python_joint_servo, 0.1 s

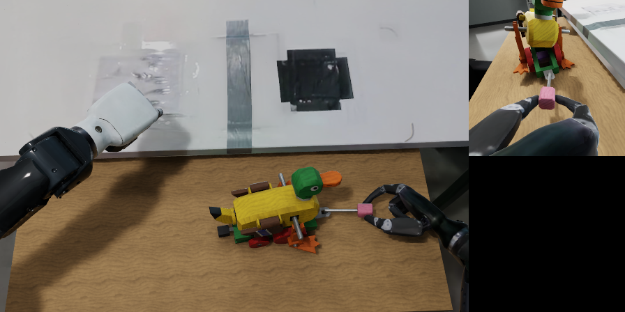R joints -21 -27 -4 30 -6 -7 47, 444 -253 -7, -6 91 -41, 99 1 -12, 21, tips 0 104 169, 1 144 186, -13 98 116, -31 103 119, -51 105 116. L joints -51 48 -45 -4 47 -1 -32, 536 160 118, 20 -17 -96, 66 -71 26, 34, tips 37 89 175, 37 141 185, 37 94 119, 53 96 115, 70 102 112. Camera 126 -17 905, 42 2 -91, 4 -100 0
right.servo_j([-0.364, -0.478, -0.063, 0.530, -0.104, -0.126, 0.813])
right.gripper.move(0.021)
right.move_thumb(0.000, 0.104, 0.169)
right.move_index(0.001, 0.144, 0.186)
right.move_middle(-0.013, 0.098, 0.116)
right.move_ring(-0.031, 0.103, 0.119)
right.move_little(-0.051, 0.105, 0.116)
left.servo_j([-0.890, 0.829, -0.781, -0.066, 0.818, -0.019, -0.563])
left.gripper.move(0.034)
left.move_thumb(0.037, 0.089, 0.175)
left.move_index(0.037, 0.141, 0.185)
left.move_middle(0.037, 0.094, 0.119)
left.move_ring(0.053, 0.096, 0.115)
left.move_little(0.070, 0.102, 0.112)

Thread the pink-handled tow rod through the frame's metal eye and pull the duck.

right.servo_j([-0.368, -0.498, -0.076, 0.559, -0.094, -0.134, 0.817])
right.gripper.move(0.000)
left.gripper.move(0.040)
left.move_little(0.070, 0.102, 0.111)
